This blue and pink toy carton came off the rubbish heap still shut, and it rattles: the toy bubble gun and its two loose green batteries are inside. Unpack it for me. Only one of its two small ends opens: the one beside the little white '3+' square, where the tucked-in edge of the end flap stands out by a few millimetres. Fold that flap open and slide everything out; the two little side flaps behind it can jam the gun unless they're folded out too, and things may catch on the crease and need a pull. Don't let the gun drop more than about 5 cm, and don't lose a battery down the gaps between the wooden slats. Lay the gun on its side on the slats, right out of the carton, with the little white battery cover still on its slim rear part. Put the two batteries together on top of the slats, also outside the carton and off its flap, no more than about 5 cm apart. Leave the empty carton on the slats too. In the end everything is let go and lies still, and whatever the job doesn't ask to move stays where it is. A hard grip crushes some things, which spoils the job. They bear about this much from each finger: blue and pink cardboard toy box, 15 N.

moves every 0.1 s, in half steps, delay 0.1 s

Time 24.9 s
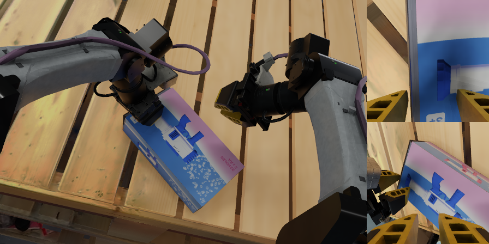C559 R558637332450583525579556473019 L522662338536593506568478430046

R506512521498498522500 L484512506483500488500
R506510521500498522500 L479512514474500481500
R506508521500498522494 L476512521469500473500
R504506522500498522494 L476512523469500471500
R506506523500498522494 L478514518471502471500
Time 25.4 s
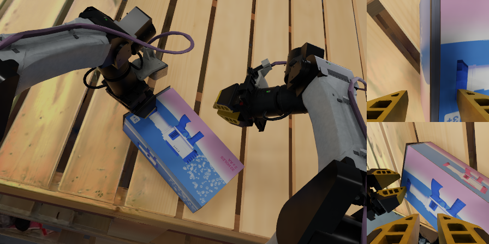C559 R559643335440577521570564469015 L518663342546589496567462436046

R506506521500498522500 L482518516473504473500
R506508519498498522500 L485524514480504480500
R506508519498500524500 L485530514486504485500
R506506517498500524500 L491534507495506492500
R506508516496500524500 L496542502500506498500
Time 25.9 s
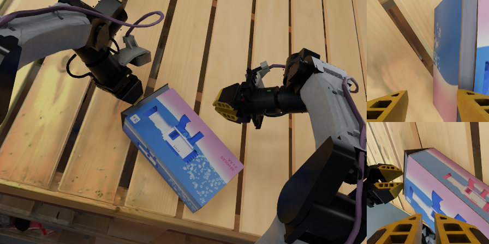C559 R560648340430569520561572467011 L513666348560579485560444443046

R506506516496500524500 L498552500504506504500
R504506516494498525500 L500564498507504509500
R505508514494500525500 L503564494509504511500
R505508514495500527500 L505564491510504515500
R505508510495500527495 L489552491504504516500
